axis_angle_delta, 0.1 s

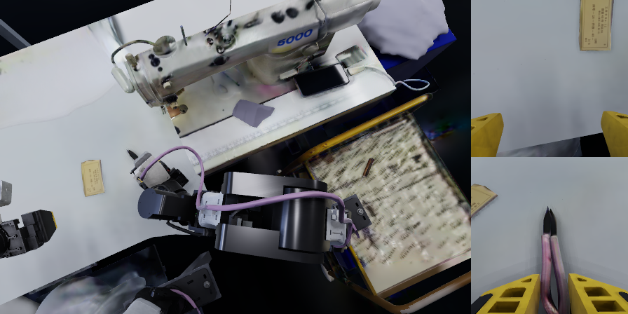R 302 142 21, 79 35 -50, 37 -93 -6, 21. L 264 375 145, 29 -7 -95, -18 -98 2, 73. Camera 106 -7 704, 20 -9 -98, -41 -91 0

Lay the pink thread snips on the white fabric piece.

right position: 0.3 -0.5 -0.4; rotation: -0.03 -0.22 -0.97 2.1; gripper: 1.6
left position: 0.0 0.0 0.0; gripper: 7.4
